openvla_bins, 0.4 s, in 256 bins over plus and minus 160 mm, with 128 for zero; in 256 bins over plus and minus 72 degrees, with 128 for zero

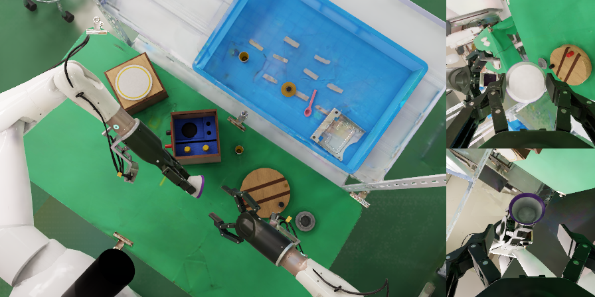R -18 141 1195, -73 -53 43, -38 84 38, 87. L -92 102 1224, 63 64 45, -19 -43 88, 56. Camera 1539, 0 -16 -99

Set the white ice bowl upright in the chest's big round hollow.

120 122 129 128 128 125 241 125 127 122 129 131 129 109
